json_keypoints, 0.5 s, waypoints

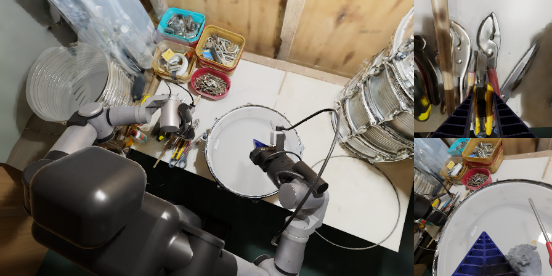R 370 -244 216, 54 63 -56, 47 -77 -43, 0. L 326 60 26, -2 0 -100, -6 -100 0, 32. Camera 155 -273 1078, 19 22 -96, 37 -92 -14
{"right": {"points": [306.1, -320.4, 282.6, 365.8, -236.7, 220.0, 375.1, -252.1, 211.4]}, "left": {"points": [328.9, 60.1, 146.5, 324.7, 34.2, 26.5, 327.9, 86.1, 26.5]}}

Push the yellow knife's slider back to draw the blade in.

{"right": {"points": [306.1, -320.4, 282.7, 365.8, -236.6, 220.1, 375.2, -252.1, 211.5]}, "left": {"points": [326.9, 56.6, 278.2, 334.1, 40.2, 159.1, 327.9, 59.2, 157.8]}}
